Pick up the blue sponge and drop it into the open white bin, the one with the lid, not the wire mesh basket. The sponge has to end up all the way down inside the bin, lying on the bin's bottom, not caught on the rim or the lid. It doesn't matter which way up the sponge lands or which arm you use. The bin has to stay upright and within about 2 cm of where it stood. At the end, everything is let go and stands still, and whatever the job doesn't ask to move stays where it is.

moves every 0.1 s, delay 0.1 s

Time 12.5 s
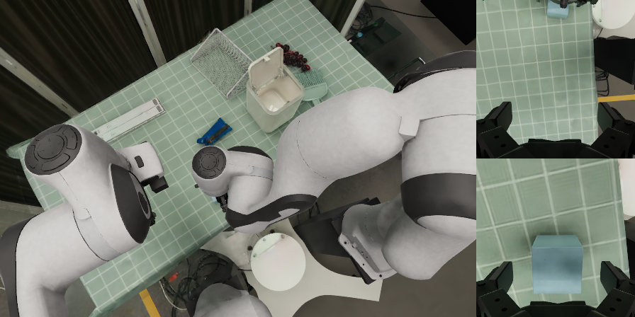C575 R483731288500600500538500408085e559583279 L445668273502600496547496412085e501580172

R496515499
R496512499
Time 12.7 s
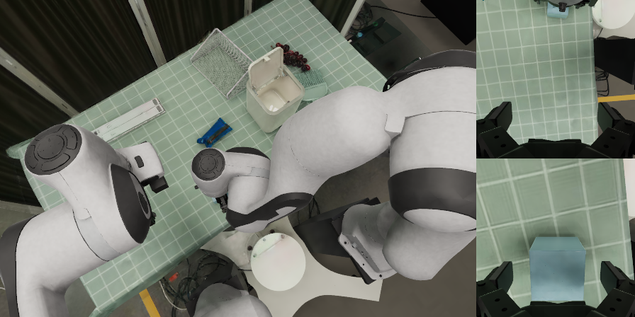C575 R482733288500600500538500408085e557584280 L445668273502600496547496412085e501580172

R496511499
R497510499
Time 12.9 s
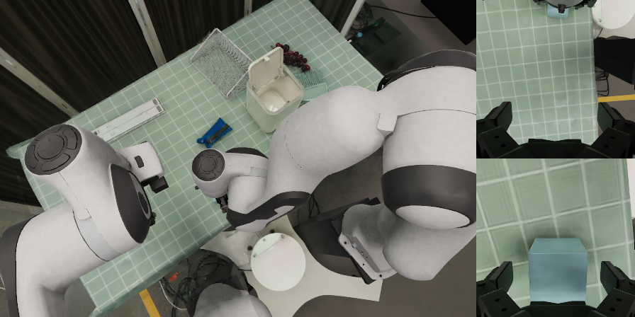C575 R482734288500600500538500408085e556585281 L445668273502600496547496412085e501580172

R497511499
R497510499
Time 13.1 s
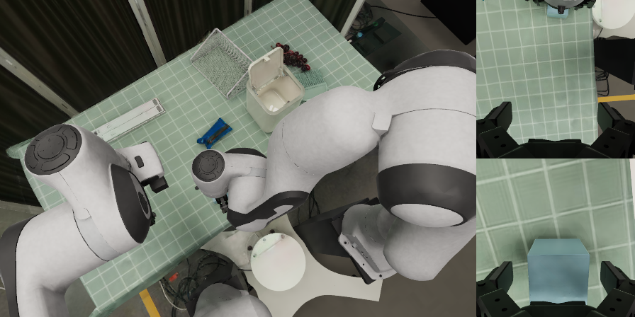C575 R482735288500600500538500408085e555586281 L445668273502600496547496412085e501580172

R497508499500499501460
R497505499500499501460
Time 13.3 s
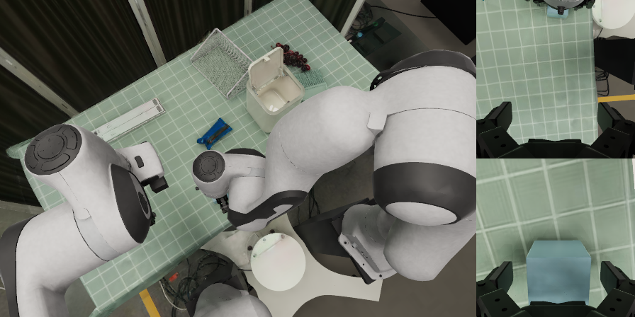C575 R482737288500600500538500408082e554586282 L445668273502600496547496412085e501580172

R497503499500499501460
R497501499501499501460
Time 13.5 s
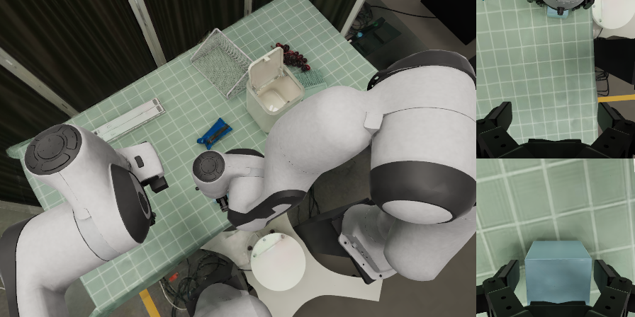C575 R482737288500600500538500408063e554587282 L445668273502600496547496412085e501580172

R497501500501499501460
R498501499501499501460
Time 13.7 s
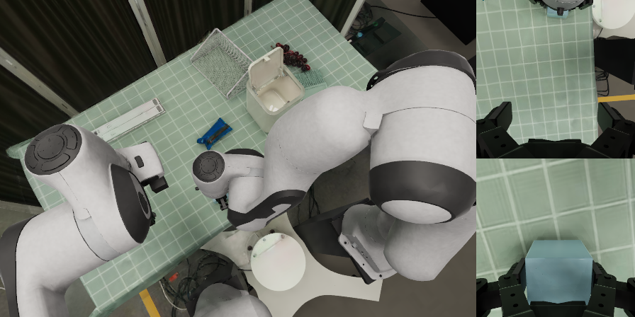C575 R482737288500600500538500408049e554587282 L445668273502600496547496412085e501580172

R499501499500500501460
R499501499500500500461
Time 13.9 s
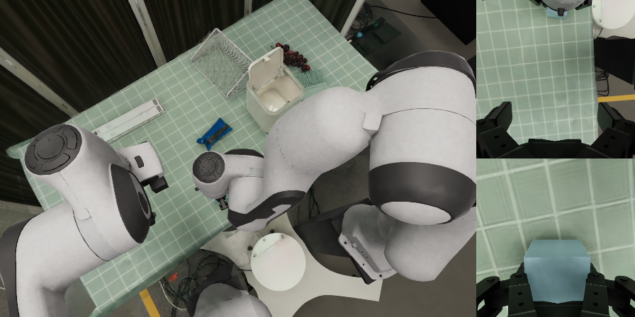C575 R482737288500600500539501408039e554587282 L445668273502600496547496412085e501580172

R500501500500500500461
R501500500500500500461
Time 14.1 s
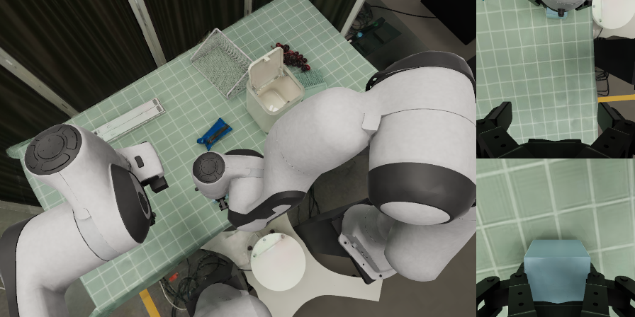C575 R481738288499600500539501408039e554587282 L445668273502600496547496412085e501580172

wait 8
R502487502500502500490
R503474505
R508456514500511500490
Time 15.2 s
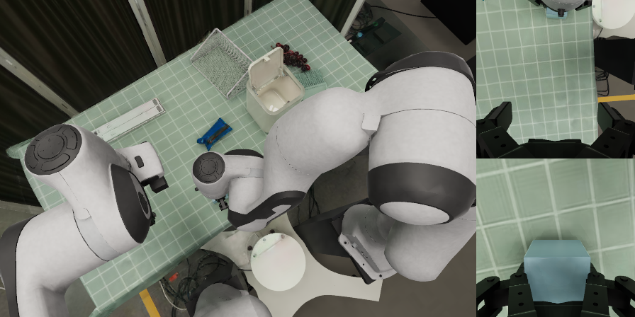C575 R481737288499600501538501408039e554586282 L445668273502600496547496412085e501580172

R514440522500518499490
R522432532500523498490
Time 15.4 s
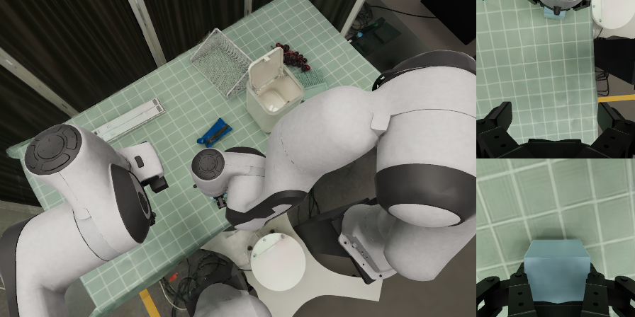C575 R480731291498600500531501405039e558584280 L445668273502600496547496412085e501580172

R528430537500525498490
R533434539499526499490
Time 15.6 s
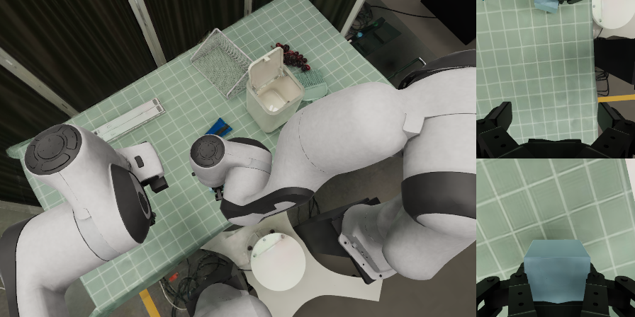C575 R482721298499600501518501402039e565580276 L445668273502600496547496412085e501580172

R536439539499526499490
R538445541499527499490
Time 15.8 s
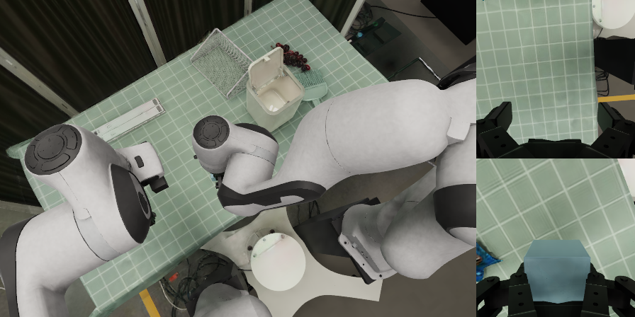C575 R486713305498600501505502400039e572577273 L445668273502600496547496412085e501580172

R538449541498528499490
R539452542498528499490
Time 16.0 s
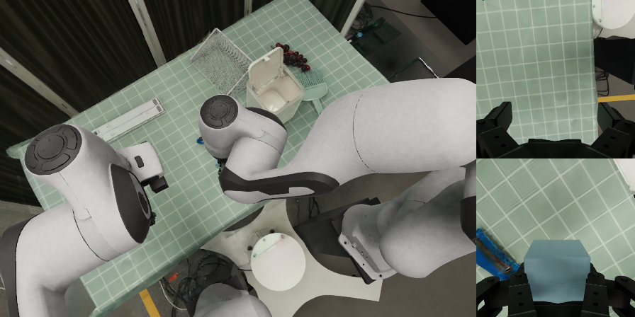C575 R489707310499600502495502400039e576575270 L445668273502600496547496412085e501580172

R538455542498528499490
R535461538497525499490
